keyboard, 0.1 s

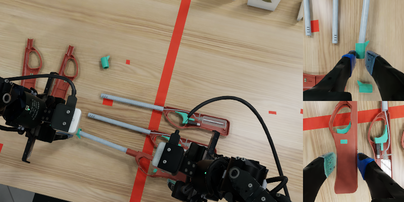R 44 867 122, -47 86 18, 36 0 93, 29. L -155 873 206, 51 85 -8, -26 7 -96, 13. Camera 902, 0 96 29, 100 0 0

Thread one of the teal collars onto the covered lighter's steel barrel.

R> x11 L> d7 r1 s3 e2 x13
